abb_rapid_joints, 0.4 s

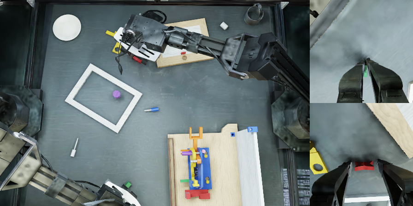R joints -22 52 -41 0 78 100, 208 64 12, 0 0 -100, -53 -85 0, 41. L joints -34 36 -8 2 79 97, -224 102 16, 19 22 -96, 64 71 29, 1. Camera -122 3 857, 20 0 -98, 1 -100 0
T_ROB_R: MoveAbsJ [-22.5,52.3,-41.2,0.5,78.3,100.5], vmax, fine, tool0;
T_ROB_R: g_MoveTo 41.3;
T_ROB_L: MoveAbsJ [-33.6,36.0,-8.3,1.9,78.5,97.1], vmax, fine, tool0;
T_ROB_L: g_MoveTo 1.5;

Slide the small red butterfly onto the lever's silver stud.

T_ROB_R: MoveAbsJ [-22.1,52.2,-41.3,0.3,78.4,100.3], vmax, fine, tool0;
T_ROB_R: g_MoveTo 23.3;
T_ROB_L: MoveAbsJ [-33.6,35.6,-7.4,1.9,77.9,97.1], vmax, fine, tool0;
T_ROB_L: g_MoveTo 0.0;
